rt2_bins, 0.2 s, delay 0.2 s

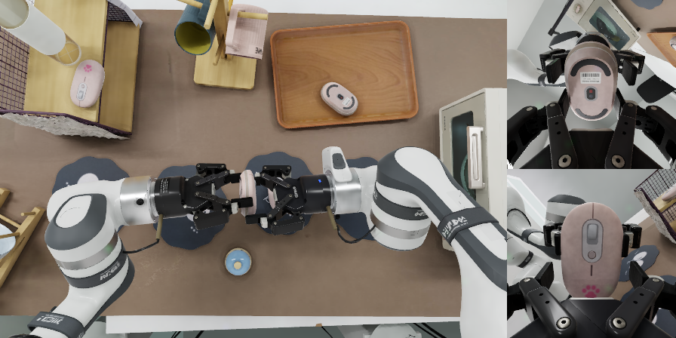R 417 4 223, -9 100 4, 76 9 -64, 88. L 439 -5 247, 11 -99 1, 76 8 -65, 59. Camera 434 -8 851, 7 -1 -100, 0 -100 1

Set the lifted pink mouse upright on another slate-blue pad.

0 128 128 128 128 128 128 0 128 128 128 128 128 128 200
